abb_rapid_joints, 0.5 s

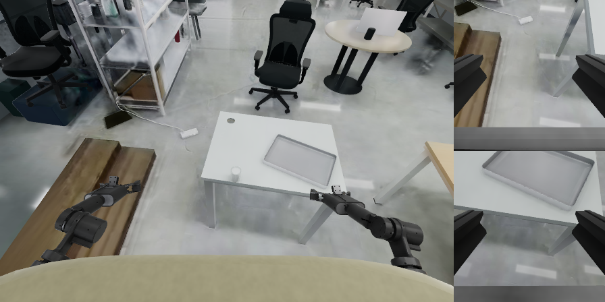R joints -101 77 101 -99 24 44 -12, 591 -419 232, 73 -1 -68, 0 -100 1, 78. L joints -81 -91 106 -100 18 44 -22, 610 391 251, 76 -3 -65, -1 -100 3, 78. Torso joints 433. Base. Camera 116 0 1014, 66 -2 -75, 0 -100 2
T_ROB_R: MoveAbsJ [-100.5,76.6,101.1,-98.9,23.6,44.4,-12.5], vmax, fine, tool0;
T_ROB_R: g_MoveTo 77.6;
T_ROB_L: MoveAbsJ [-80.8,-90.8,105.7,-99.9,17.9,43.5,-21.9], vmax, fine, tool0;
T_ROB_L: g_MoveTo 77.6;
Set_torso [433.0];
Set_base [0.0,0.0,0.0];

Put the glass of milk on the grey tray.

Set_base [23.8,-4.8,1.6];
